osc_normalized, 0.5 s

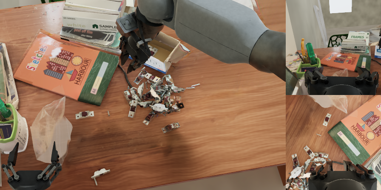R 616 -28 100, 0 27 -96, 92 38 11, 31. L 416 226 146, 95 -12 -27, -14 -99 -4, 89. Camera 117 11 1006, 41 -7 -91, -17 -98 0

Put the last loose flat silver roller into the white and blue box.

[-0.232, 0.272, -0.072, 0.186, 0.121, -0.284, 0.32, 0.000, 0.000, 0.000, 0.000, 0.000, 0.000, -1.00]
